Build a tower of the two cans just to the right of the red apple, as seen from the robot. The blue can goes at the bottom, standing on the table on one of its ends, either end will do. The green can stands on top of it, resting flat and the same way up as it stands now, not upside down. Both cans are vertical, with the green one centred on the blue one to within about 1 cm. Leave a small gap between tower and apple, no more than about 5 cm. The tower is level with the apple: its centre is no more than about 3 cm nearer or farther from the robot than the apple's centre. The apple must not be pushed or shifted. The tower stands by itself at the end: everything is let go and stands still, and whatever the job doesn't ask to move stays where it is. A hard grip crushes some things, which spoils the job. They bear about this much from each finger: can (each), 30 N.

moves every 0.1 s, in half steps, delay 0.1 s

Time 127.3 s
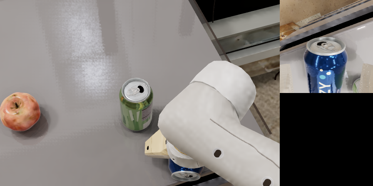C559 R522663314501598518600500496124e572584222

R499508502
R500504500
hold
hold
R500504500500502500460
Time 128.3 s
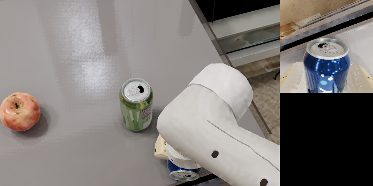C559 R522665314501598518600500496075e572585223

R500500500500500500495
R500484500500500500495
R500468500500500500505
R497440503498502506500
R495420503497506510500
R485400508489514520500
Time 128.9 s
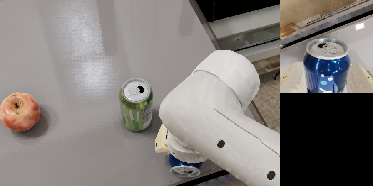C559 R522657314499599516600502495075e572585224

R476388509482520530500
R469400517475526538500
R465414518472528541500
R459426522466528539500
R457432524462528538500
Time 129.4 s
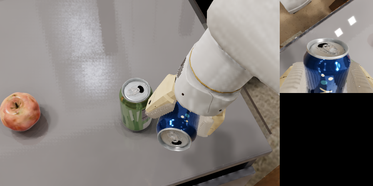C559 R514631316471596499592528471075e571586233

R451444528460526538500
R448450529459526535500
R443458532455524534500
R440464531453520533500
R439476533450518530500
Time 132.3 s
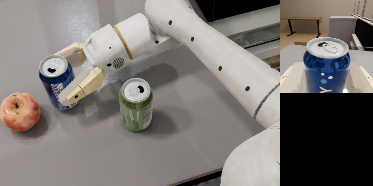C559 R454648344414518452549500413075e552617294

R500508500
R500508500
R500508500
R500508500
R500508500
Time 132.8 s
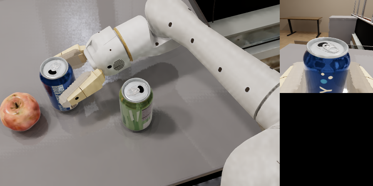C559 R454650344414518452549500413075e552618294

R500508500
R500508500
R500510500
R500500500
hold
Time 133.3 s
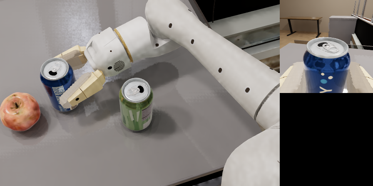C559 R454650344414518452549501413075e552618294

hold
hold
R500502500500500500530
R502502501500500500530
R507492504500500500519
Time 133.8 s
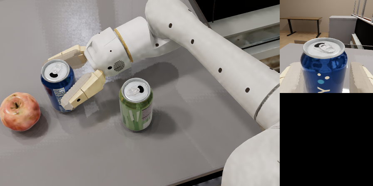C559 R454650344414518452549500413085e552618294

R511484506
R523468514
R534454519
R545436523
R553424524
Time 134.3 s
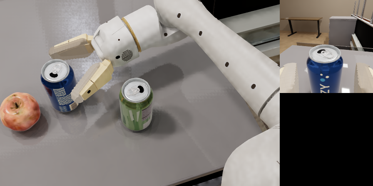C559 R459643347415518451550500413104e553617293

R565414521
R570410518503504499500
R577414510505510491500
R582414499508514488500
R595426487509518484500
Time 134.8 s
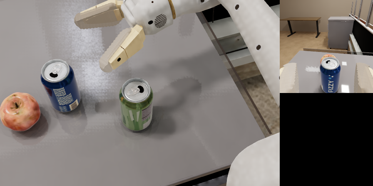C559 R476622351413522455546498411104e556614289

R604444479509520480500
R605486469509522480500
R600520463511524478500
R588552461509524480500
R572566460508522482500e556466400
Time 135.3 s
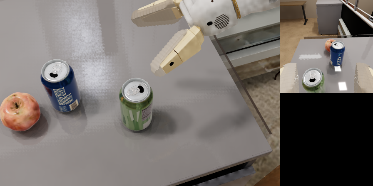C559 R501620345412541474527498404104e568602270

R551572466506516487500e544480424
R536564472504510493500
R521554480502506494500
R513544485
R503528490
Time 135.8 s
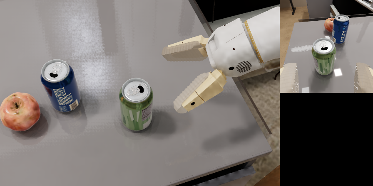C559 R512637339415550486516500401104e576597255

R500518494
R497508497
hold
hold
hold
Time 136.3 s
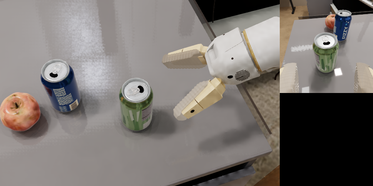C559 R512641338415550486516500401104e577597254

R487506496500500500519
R473514493500500500519
R451524490500498500509
R433532487
R435532485
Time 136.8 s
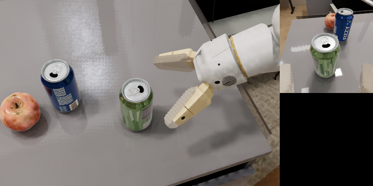C559 R505645337415550486516500401122e576597254

R447526487
R461516491
R471512493
R482506496
R489504496
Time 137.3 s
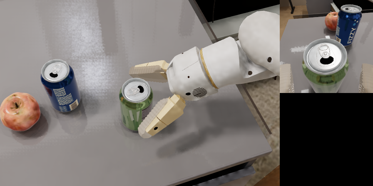C559 R494651335415550486516499401122e575596255

R492500498
R496498499
hold
hold
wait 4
R498500499502500501460
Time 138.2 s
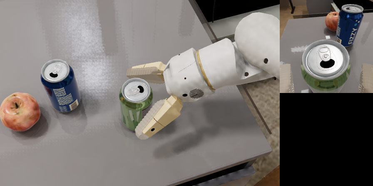C559 R493651335415550486516499401122e574596255

R498500499502500501460
R501500498500500500466
R500500500500500500485
R500500500500500500494
R500500500500500500495
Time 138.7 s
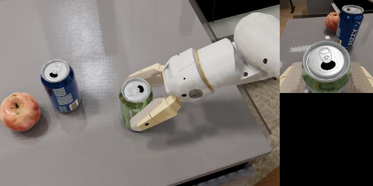C559 R493651335415550486517500401078e574596255

hold
R500486500500500500495
R500470500500500500505
R493444502
R486428504
R467410510
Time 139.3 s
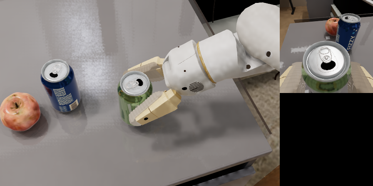C559 R492644335415550486516500401078e573595254

R451398516
R433400518
R424406521
R410422523
R401434527
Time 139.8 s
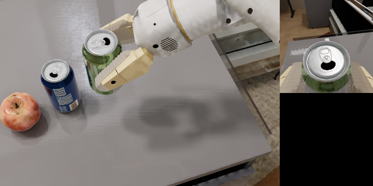C559 R477619339415550486516500401078e566594259

R405464528
R409488527
R434516523
R451530516
R476534509
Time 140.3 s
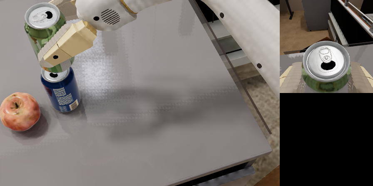C559 R456613345414550486516501401078e555595270

R487530502
R495518503
R497508501
R499504502
R499504502
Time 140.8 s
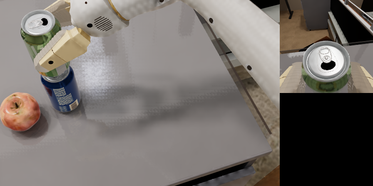C559 R454618346415550486517500401078e554596271

R499504502
R497504501
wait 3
R500504500
R499508502
R499510502
R500510500
R500508500
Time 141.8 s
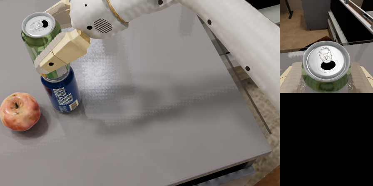C559 R453620346415550486517500401078e554596271

R500506500
R500504500
R500502500
hold
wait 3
R500502500500500500540
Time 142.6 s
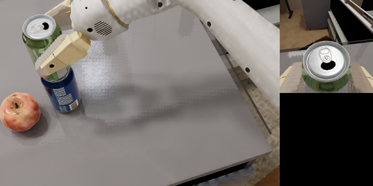C559 R453621346415550486517500401078e555596271

R500502500500500500540
R500500500500500500538
R500498500500500500518
R500498500500500500506
hold
